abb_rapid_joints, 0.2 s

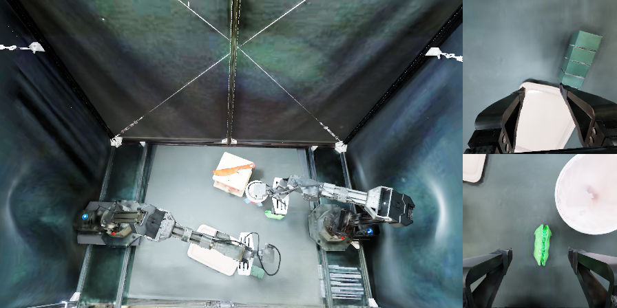R joints -22 -15 36 11 63 -21, 68 -194 144, -11 16 -98, 99 -7 -12, 63. L joints -15 40 -27 9 66 -15, -120 -83 74, 7 -23 -97, -99 6 -8, 50. Camera -222 11 1227, 44 -2 -90, 2 -100 3
T_ROB_R: MoveAbsJ [-22.2,-15.0,35.7,11.4,62.6,-21.1], vmax, fine, tool0;
T_ROB_R: g_MoveTo 62.9;
T_ROB_L: MoveAbsJ [-14.8,40.4,-27.4,8.6,65.9,-15.0], vmax, fine, tool0;
T_ROB_L: g_MoveTo 49.6;

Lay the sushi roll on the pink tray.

T_ROB_R: MoveAbsJ [-16.4,-16.0,44.0,2.4,56.4,-8.0], vmax, fine, tool0;
T_ROB_R: g_MoveTo 63.4;
T_ROB_L: MoveAbsJ [-16.8,44.5,-35.5,1.1,67.2,-1.5], vmax, fine, tool0;
T_ROB_L: g_MoveTo 50.4;
